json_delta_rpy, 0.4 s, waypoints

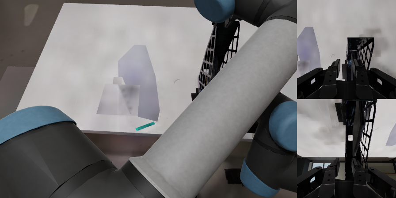R 644 -208 242, 79 0 -62, 0 100 0, 26. L 778 -135 355, 38 0 -93, 0 -100 0, 26. Camera 236 27 762, 54 5 -84, 8 -100 0

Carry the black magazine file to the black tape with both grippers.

{"done": true}
